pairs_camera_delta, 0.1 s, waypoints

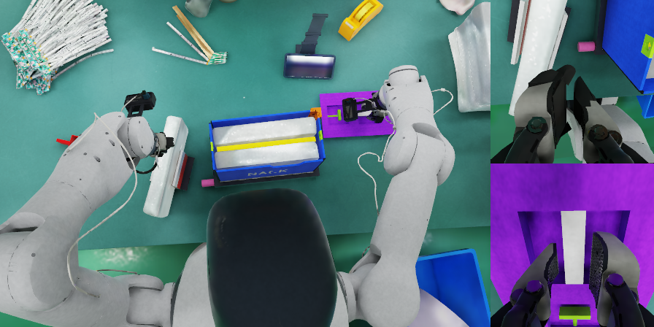R 408 -166 1301, -9 16 98, -6 -99 16, 26. L -207 -47 1012, 13 0 99, 98 -13 -13, 0. Camera 1279, 0 -16 -99

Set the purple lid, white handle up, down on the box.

R: position x=-2 y=+0 z=+1 rotation rx=+0.1 ry=-0.3 rz=+0.0 grip=-26 | L: position x=+0 y=+0 z=+0 rotation rx=-0.1 ry=-0.3 rz=-0.2
